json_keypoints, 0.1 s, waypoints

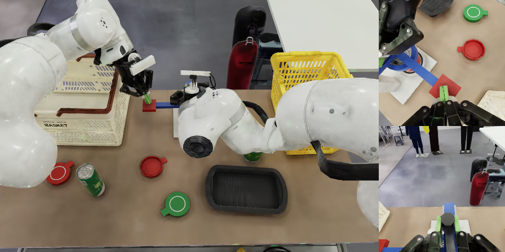R 619 -29 164, 90 2 -44, 3 -100 0, 23. L 588 113 150, -40 -41 -82, -72 69 1, 0. Camera -10 -4 864, 57 -2 -82, -2 -100 2
{"right": {"points": [510.7, -32.1, 216.0, 618.0, -7.8, 163.7, 619.3, -50.5, 163.8]}, "left": {"points": [635.9, 162.4, 247.7, 580.3, 119.8, 149.7, 594.8, 106.0, 149.5]}}

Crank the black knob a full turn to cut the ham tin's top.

{"right": {"points": [501.9, -11.3, 213.8, 610.2, 1.3, 162.7, 610.7, -18.7, 162.6]}, "left": {"points": [634.8, 162.2, 239.6, 580.2, 120.0, 140.9, 594.9, 106.0, 140.8]}}
